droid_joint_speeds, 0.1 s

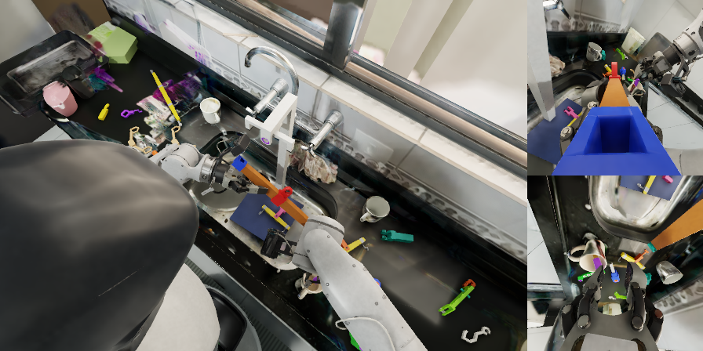R joints 23 -38 -16 -122 -12 -35 78, 356 -174 133, 15 0 -99, 94 30 14, 39. L joints 76 -64 -75 -108 17 -27 -43, 419 37 181, 38 -92 -9, -78 -37 51, 20. Camera 149 -174 931, 35 28 -89, 62 -78 0

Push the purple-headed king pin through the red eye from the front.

[0.58, -0.59, -0.72, 0.31, 0.54, -0.09, 0.09, 0.68, 0.00, 0.00, 0.00, 0.00, 0.00, 0.00, 0.00, 0.91]
